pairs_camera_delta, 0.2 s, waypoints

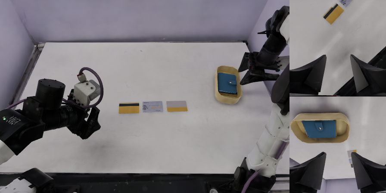R 378 -78 756, -1 60 80, -18 79 -59, 60. L -169 75 633, 51 -5 86, 73 54 -41, 60. Camera 705, 0 -59 -80

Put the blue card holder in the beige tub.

R: position x=+0 y=+1 z=-20 rotation rx=+0.6 ry=+0.6 rz=+0.2 grip=+1 | L: rotation rx=-0.1 ry=-0.1 rz=-0.1 grip=+1
